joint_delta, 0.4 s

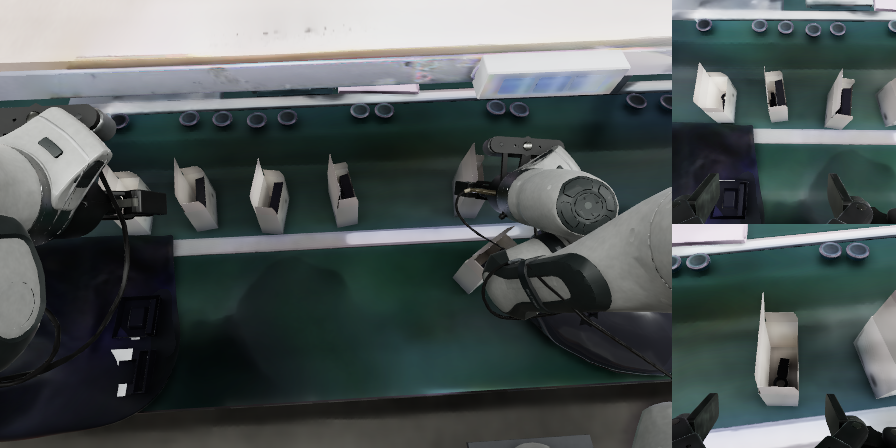R joints -114 -12 115 -156 -16 197 28, 538 -294 158, 58 -6 -81, -13 -99 -1, 89. L joints 5 -49 -4 -159 -5 136 4, 404 316 372, 45 0 -89, 0 -100 0, 89. Camera 121 39 852, 45 -3 -89, -6 -100 0

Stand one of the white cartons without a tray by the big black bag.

R288393697574445545578499
